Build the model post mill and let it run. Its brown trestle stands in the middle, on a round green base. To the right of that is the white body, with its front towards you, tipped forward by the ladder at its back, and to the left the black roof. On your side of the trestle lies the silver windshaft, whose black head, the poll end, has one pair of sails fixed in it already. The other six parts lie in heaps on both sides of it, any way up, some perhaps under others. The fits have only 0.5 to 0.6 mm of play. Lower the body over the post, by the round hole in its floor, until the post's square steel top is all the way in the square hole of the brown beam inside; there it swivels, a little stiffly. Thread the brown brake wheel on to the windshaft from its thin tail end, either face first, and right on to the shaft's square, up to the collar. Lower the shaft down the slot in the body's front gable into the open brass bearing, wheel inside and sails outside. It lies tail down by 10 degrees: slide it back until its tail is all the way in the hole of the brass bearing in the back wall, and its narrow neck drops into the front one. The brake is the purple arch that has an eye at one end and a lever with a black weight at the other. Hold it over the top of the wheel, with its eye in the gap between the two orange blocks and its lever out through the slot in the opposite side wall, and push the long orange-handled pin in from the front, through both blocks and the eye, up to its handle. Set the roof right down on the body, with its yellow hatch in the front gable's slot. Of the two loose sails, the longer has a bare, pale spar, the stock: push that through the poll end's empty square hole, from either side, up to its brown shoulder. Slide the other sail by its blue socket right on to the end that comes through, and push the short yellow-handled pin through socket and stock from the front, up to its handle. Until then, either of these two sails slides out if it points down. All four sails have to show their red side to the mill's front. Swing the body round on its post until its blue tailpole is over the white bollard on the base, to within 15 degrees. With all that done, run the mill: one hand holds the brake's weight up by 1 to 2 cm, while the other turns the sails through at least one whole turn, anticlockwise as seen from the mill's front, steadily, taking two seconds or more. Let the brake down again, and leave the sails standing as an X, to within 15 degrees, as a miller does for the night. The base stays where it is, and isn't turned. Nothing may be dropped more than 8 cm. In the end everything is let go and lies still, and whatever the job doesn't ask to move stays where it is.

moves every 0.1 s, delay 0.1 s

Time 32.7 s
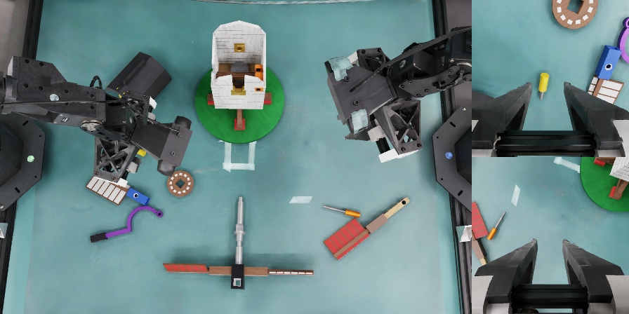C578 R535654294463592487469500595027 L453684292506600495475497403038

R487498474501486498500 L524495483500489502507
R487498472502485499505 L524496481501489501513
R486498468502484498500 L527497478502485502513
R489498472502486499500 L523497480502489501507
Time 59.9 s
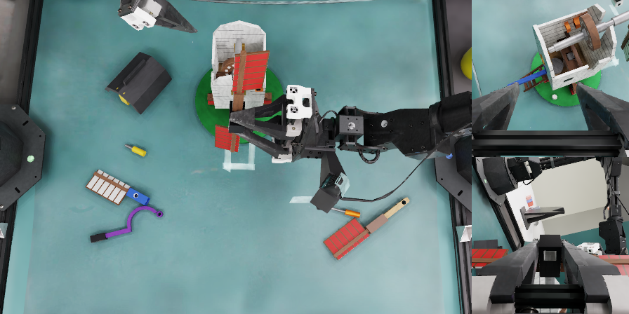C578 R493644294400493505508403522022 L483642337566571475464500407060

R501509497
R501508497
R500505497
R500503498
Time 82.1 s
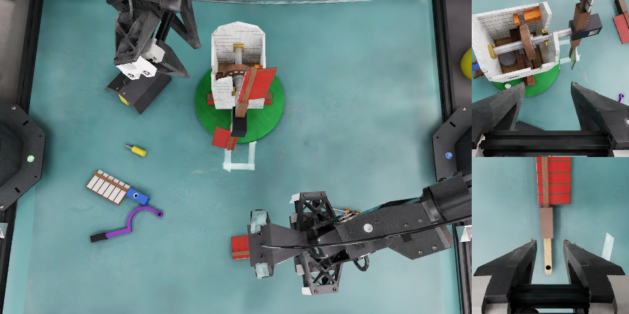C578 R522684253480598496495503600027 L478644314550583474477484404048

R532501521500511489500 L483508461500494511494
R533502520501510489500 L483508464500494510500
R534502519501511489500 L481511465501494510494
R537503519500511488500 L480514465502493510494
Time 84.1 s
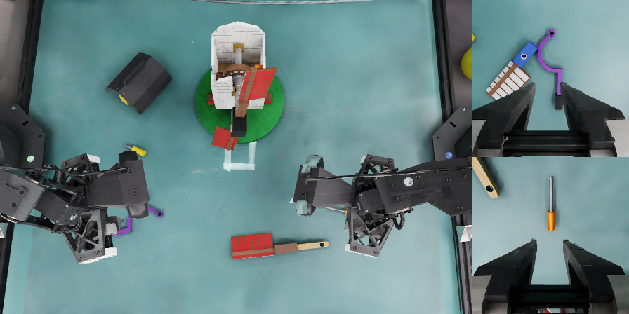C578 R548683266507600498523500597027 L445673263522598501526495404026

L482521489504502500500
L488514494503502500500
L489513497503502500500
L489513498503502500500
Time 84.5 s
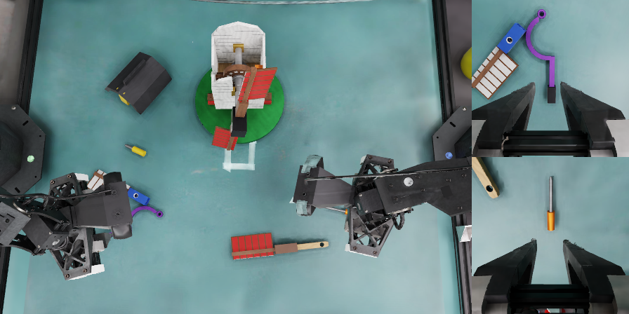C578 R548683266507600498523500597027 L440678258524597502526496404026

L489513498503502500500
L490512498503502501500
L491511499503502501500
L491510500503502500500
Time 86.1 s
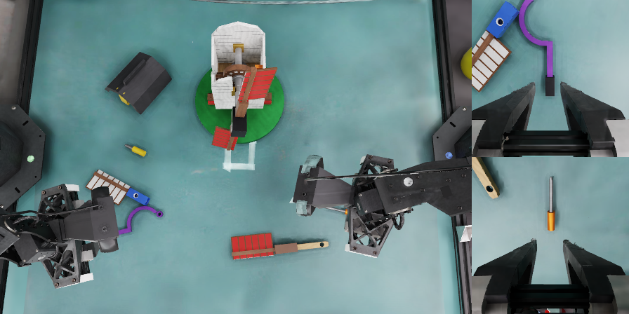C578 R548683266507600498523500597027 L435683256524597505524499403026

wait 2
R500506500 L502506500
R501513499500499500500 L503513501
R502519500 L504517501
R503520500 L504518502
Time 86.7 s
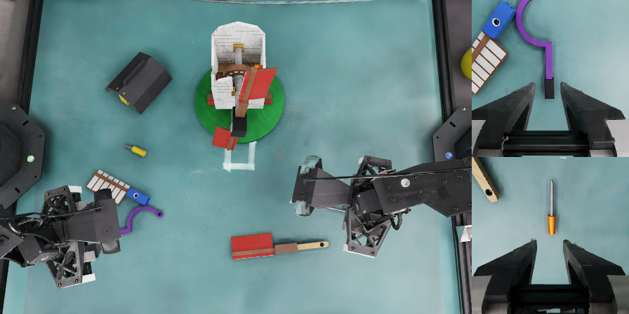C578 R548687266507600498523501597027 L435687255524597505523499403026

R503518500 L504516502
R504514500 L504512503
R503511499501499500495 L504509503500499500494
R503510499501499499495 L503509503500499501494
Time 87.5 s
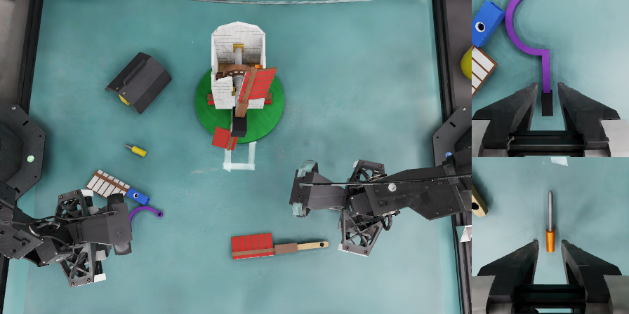C578 R548694266507600498524500597023 L436694255523597504522499402020

R504505498 L502503503
R504503498 L502501503
R504503499 L502500503
R503502499 L502500503
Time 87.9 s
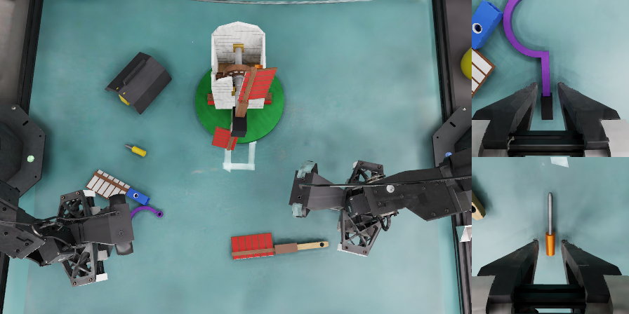C578 R548695266507600498523500597023 L437695255523597504522499402020

R503502499 L501500503
R503501499 L501500502
R503501499
R502501499
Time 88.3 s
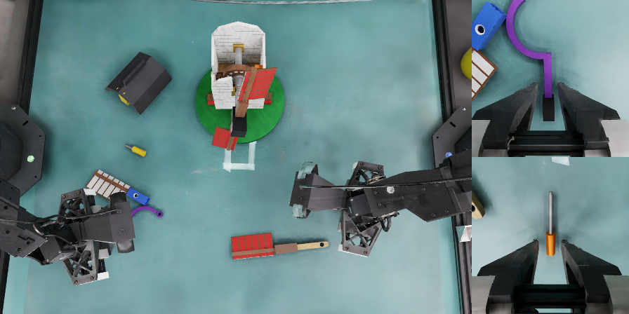C578 R549696266507600499523500597023 L437695256523597505523499403020

hold
hold
hold
R501500501500501500478 L500500501500500500480
R501500501500501500478 L500500501500500500480
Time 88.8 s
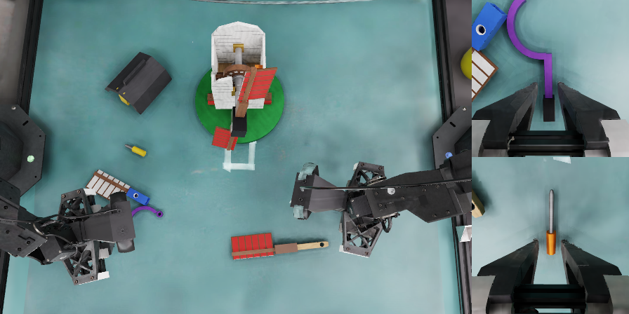C578 R549696266507600499523500597010 L437695256523597505523499403008

R500500500500500500490 L500500500500500500492
R500500500500500500492 L500500499500500500493
R500500500500500500492 L500500499500500500493
R499499500499500500492
L500491499
L499483499
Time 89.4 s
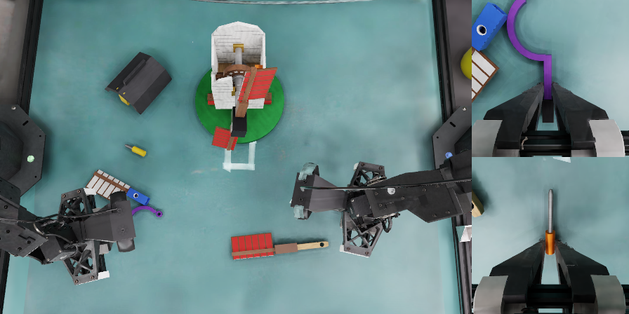C578 R549696266508600498522500597009 L437695256522597506524500403007

R499491500 L501474497
R499483501500501501492 L504470495
R497480501 L505478494498501498493
R495483500 L505486494498501498493
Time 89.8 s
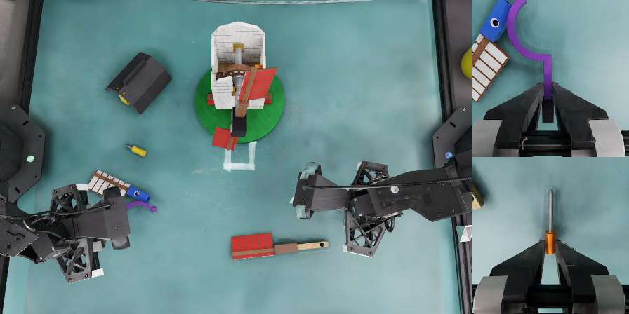C578 R550693266509600499522499597009 L436689257521597507524501403007

R495486499 L505492493498502498493
R494487500 L505493493498502498493
R494487500 L505493494498501498493
R494487500 L506493494498501497493
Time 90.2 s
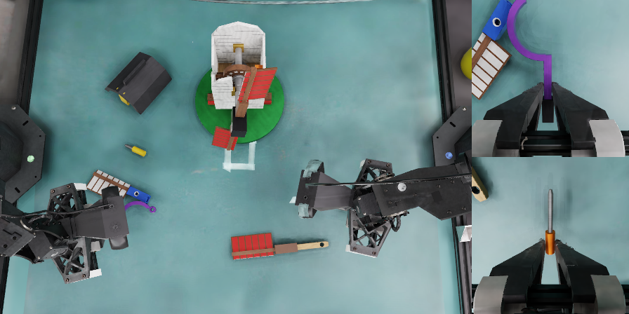C578 R550690266509600499523499597009 L436688257521598506524501403007

R494490500 L504495495
R494493500 L503497497
R494494500 L501498498
R494495500 L501499498
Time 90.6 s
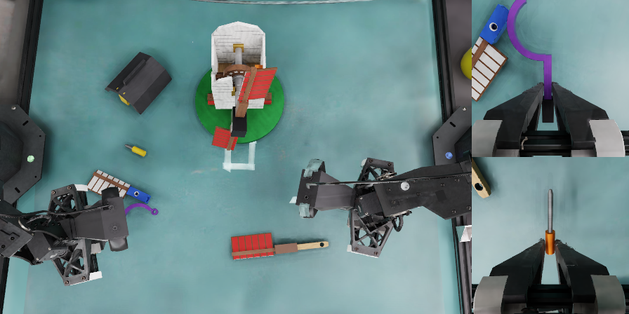C578 R550688266509600499522499597009 L437687256523597505524499403007

R494495500
R495496500
R497498501
hold
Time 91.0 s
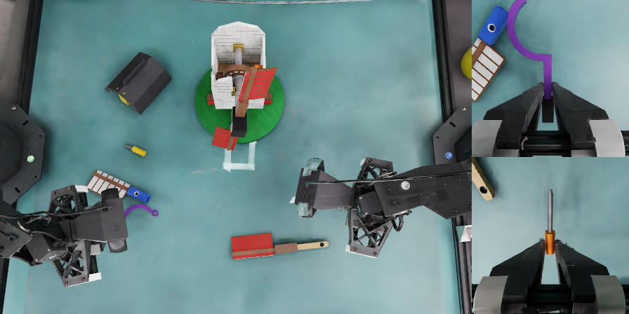C578 R549687266507600498523500597009 L437686256524597504523499403007

hold
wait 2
R497493507499501502492 L503498509504500501493
R494487514498502505492 L506496517508500501493
R490481523496502509492 L509492528512501502493
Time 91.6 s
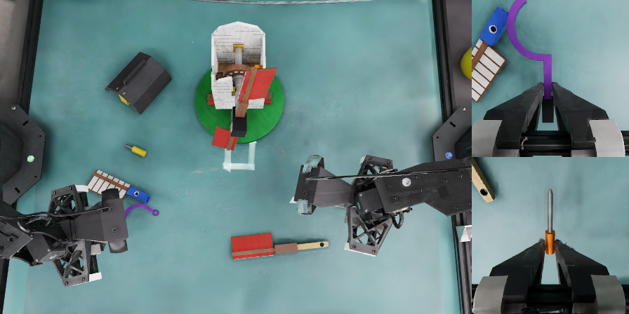C578 R547685268504600497525502597009 L437686257524597508522502403007

R488479528496501511492 L511490536515501503493
R491481526496501511492 L511490536514500502493
R491482524497500511492 L511487537514500502493
R489483524497498512492 L511485539516500503493
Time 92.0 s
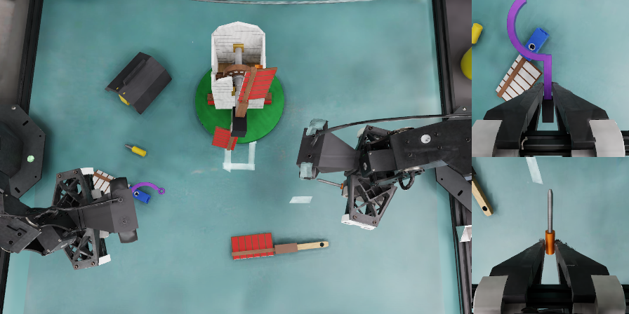C578 R542676277488599492525510596009 L441682268522595523520519404007

R490486522498497511492 L509485536515499503493
R489487521499497512492 L509483536515499502493
R489487520500496512492 L509482537515499502493
R489488519500496512492 L509481536514499502493
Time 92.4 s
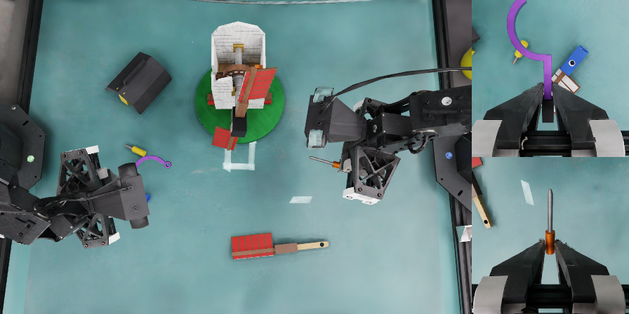C578 R537669285473596490518515597009 L444676280519590540519536409007

R489489520501497512492 L511478536515499502493
R488489521502497512492 L512476536515499501493
R488489521503497511492 L512476536515498500493
R488489521504497511492 L513474534515499500493
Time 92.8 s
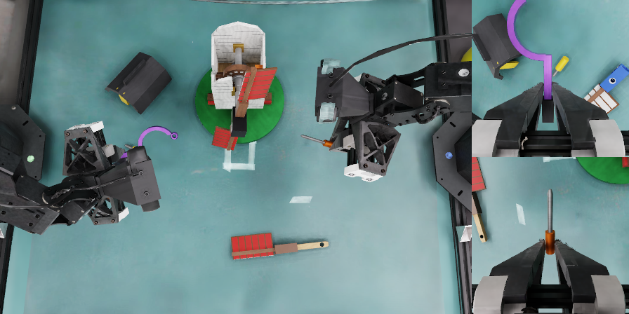C578 R532664293458591491511515598009 L448669291518582554519551416007

R487488522504497512492 L514473534516499499493
R486488521504497512492 L515473532515499499493
R482484524505499514492 L518472534518499500493
R478478525506501517492 L521470537521499500493
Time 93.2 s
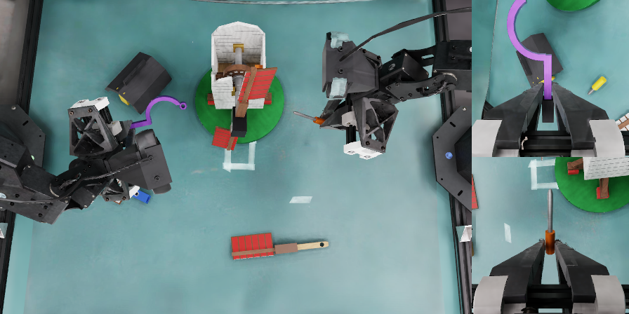C578 R528659300447584494506510599009 L453660300520572566519563425008

R476474525506502518492 L521473536521499501493
R475470524506503518492 L520476533521499503493
R481477517504502513492 L515483524516499503493
R484479516504503512492 L517486522516500503493
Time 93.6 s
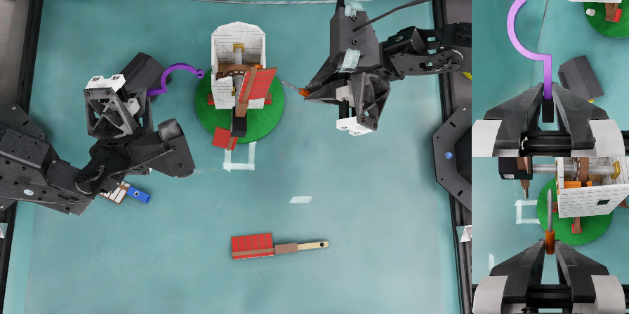C578 R520649310430571502507503600009 L461651311519553582517581444008

R484478518504503512492 L521487523519501504493
R488484513503503508492 L526488524521502505493
R493492507501502504492 L526492520520502506493
R496499501 L519494514514502504493
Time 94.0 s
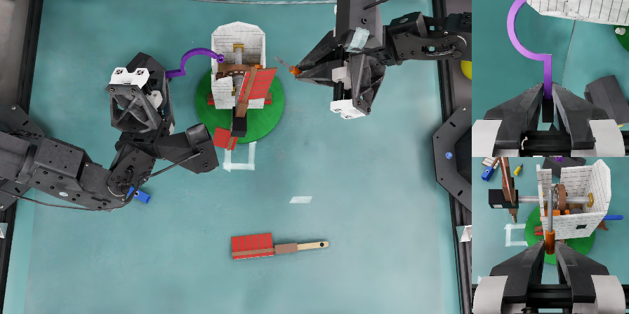C578 R517644314423564507509500600009 L470648317520536591511592462008

R497500500 L516497510512502503493
R498500500 L515498508510502502493
R498500500 L514499507509502502493
R498501500 L511498508508501502493
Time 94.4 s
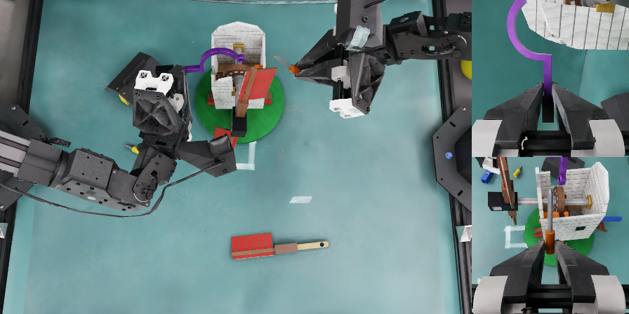C578 R517644314423563507510500600009 L476649318523526594506596472008

R498501500 L509497507507500502493
L507498507506500501493
L506499506505500501493
L506498506505500501493
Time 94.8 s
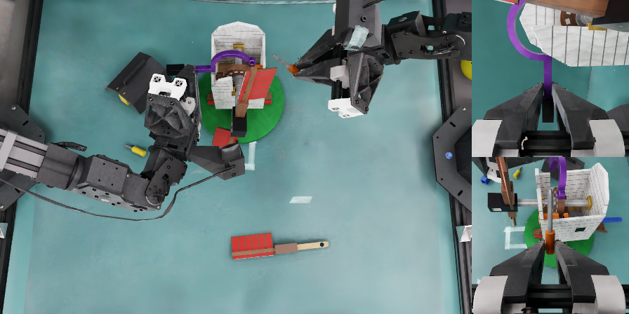C578 R516644314423563507510500600009 L479650318525521595503598478008

L506499505505501501493
L504498506504500500493
L501497506
L500496506
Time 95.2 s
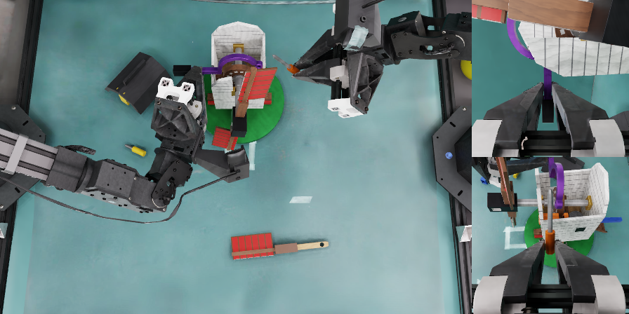C578 R516644314423563507510500600009 L481650318527518595501598481008

L498496506
L498496506
L498496506
L498497505
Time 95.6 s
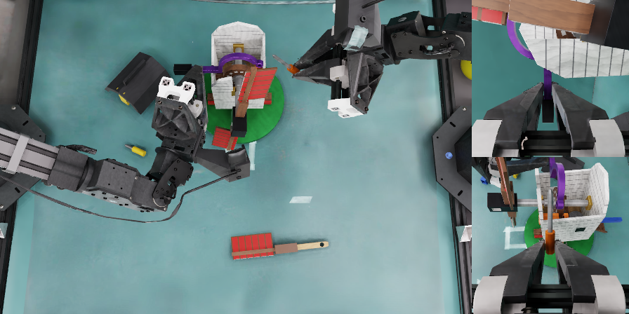C578 R516644314423563507510500600009 L481650319526517595501598482008

L499498503
hold
hold
hold
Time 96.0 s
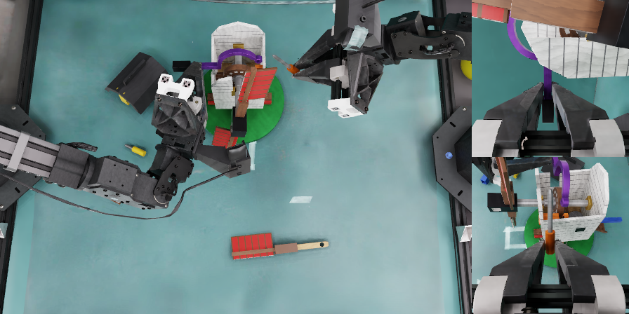C578 R516644314423563507510500600009 L481649320525517595502598482008

L500504500499500501493
L500507500
L500509500499500503493
L500510500499500503493
L500510500
L500510500
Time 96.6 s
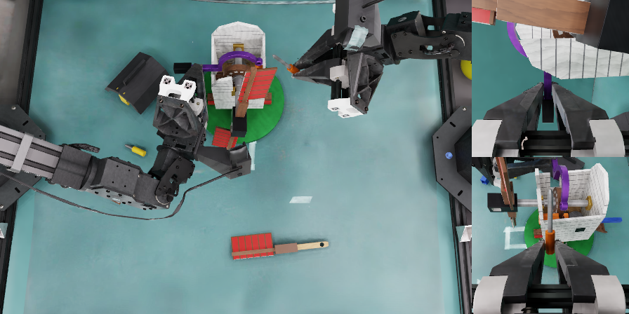C578 R516644314423563507510500600009 L481652319525518595500598482008

L499511501
L499510501
L499508501
L498505500
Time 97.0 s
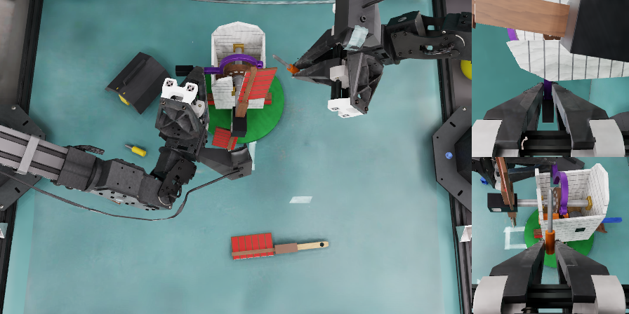C578 R516644314423563507510500600009 L481654319525518595500598482008

L498504500
L498504500
L498504500
L498503500
L498503500
L499502500
L499502500
L499502500
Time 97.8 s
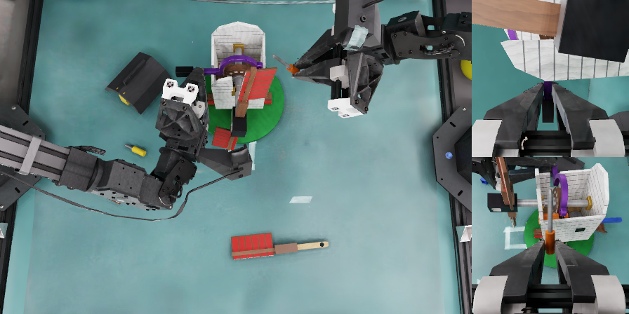C578 R516644314423563507510500600009 L481655319525518595499598481008

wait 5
L500501500
L500502499
L500502500
L500502499
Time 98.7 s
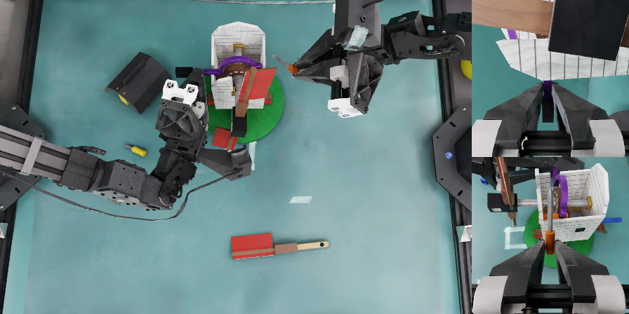C578 R516644314423563507510500600009 L481655319525518595499598481008

L500503499
L499504499
L500505499
L500505499
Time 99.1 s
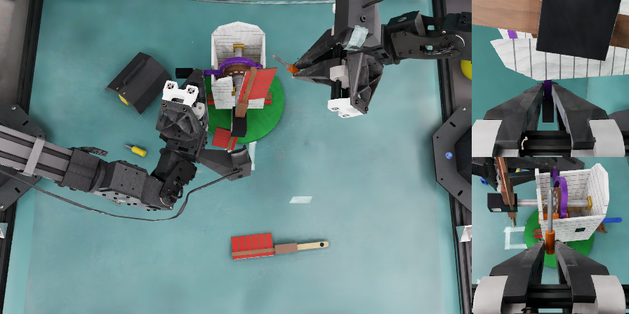C578 R516644314423563507510500600009 L481656319525518595499598481008

L500504498
L500504498
L500503498
hold
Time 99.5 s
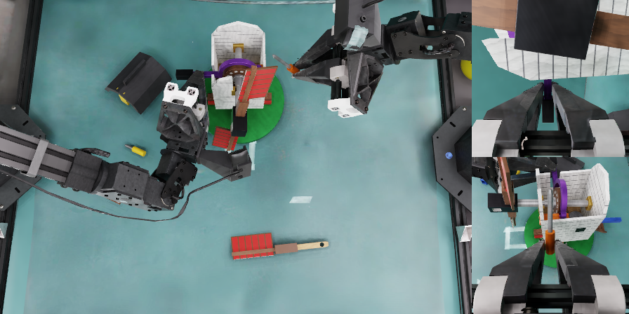C578 R516644314423563507510500600009 L481658319525518595499598481008

hold
hold
R500503500498503501492
R500507500496507502492
R500513500492512503492 L500502499
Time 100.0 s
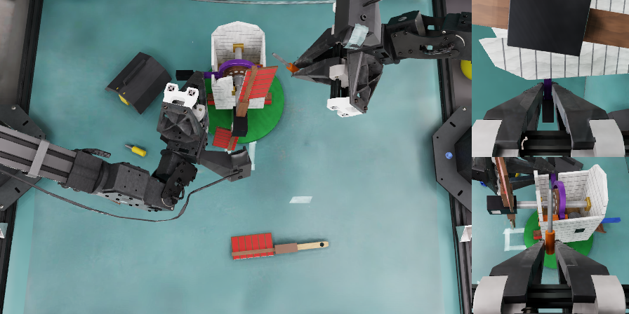C578 R516644315422562509514502599009 L481658319525518595499598481008

R501520499490515504492 L501502499
R501522498490515506492 L501503499
R501522498490515507492 L501502499
R501521497489515508492 L501502499
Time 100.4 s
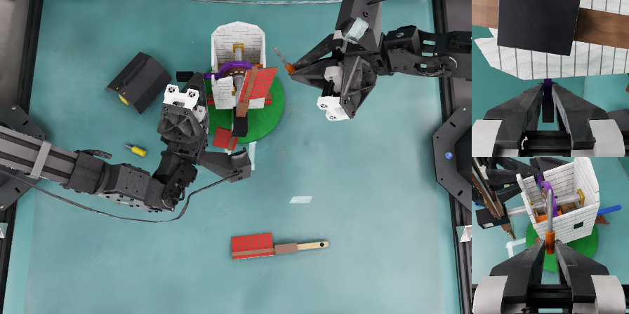C578 R516649316419557518533518593009 L481659319525518595499598481008

R501521497488514509492 L501502500
R501519495488513510492
R501518494488512511492
R500515491489510512492
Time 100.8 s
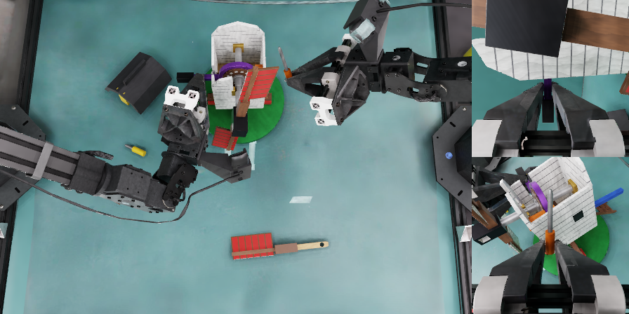C578 R515654315416548525546538580009 L481660319525518595499598481008

R499513490489508513492
R499509487488506514492
R499508486488504515492
R499506483488502515492
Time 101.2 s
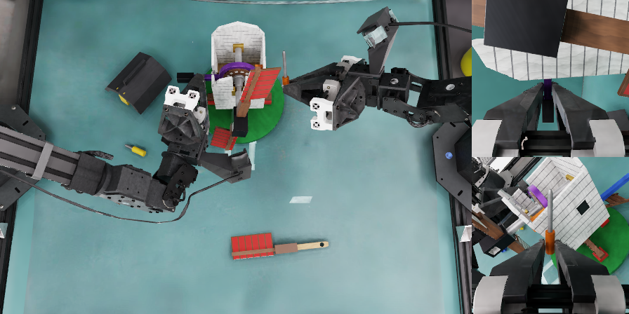C578 R514655313411536527544559567009 L481660319525518595499598481008

R498505481488500515492
R498506476487498515492
R499509473487496515492
R501512470487494514492
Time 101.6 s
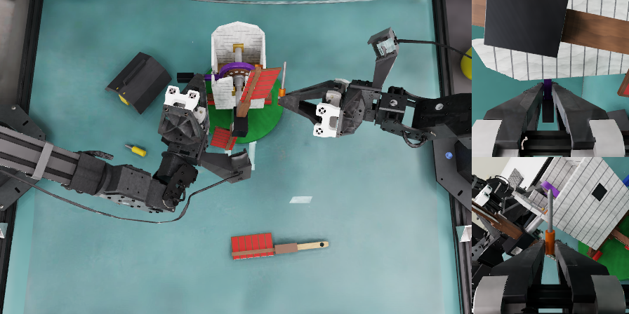C578 R512656306405521523530579554009 L481660319525518595499598481008

R503513469486493512492
R503512471485493511492
R504511473484492511492
R504508479484493511492
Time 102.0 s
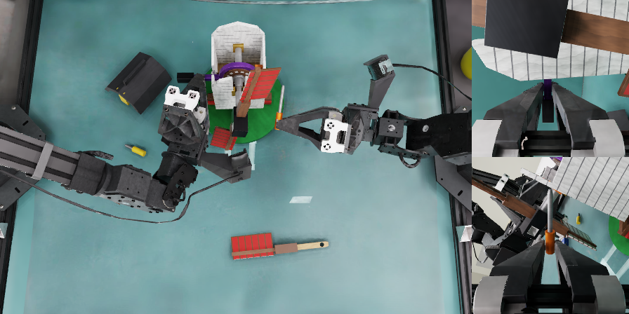C578 R511658298402509515515591540009 L481660319525518595499598481008

R503504483484493510492
R500500488483494510492
R497497492483494510492
R493492496484495511492
